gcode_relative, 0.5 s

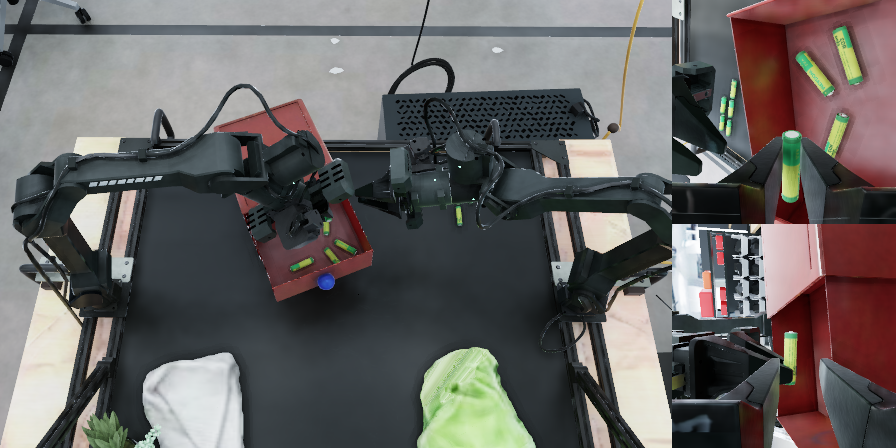R 112 -41 239, 1 97 -25, 1 -25 -97, 22. L 82 23 232, 8 -55 -83, -21 81 -55, 9. Camera -309 -5 1037, 42 1 -91, 1 -100 -1

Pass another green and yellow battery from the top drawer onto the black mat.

T1 G91 G1 X-5.4 Y15.8 Z14.9 A6.4 B0.1 C0.0 S23.1
T2 G91 G1 X4.1 Y-9.9 Z22.1 A-9.1 B-5.4 C-11.2 S0.0
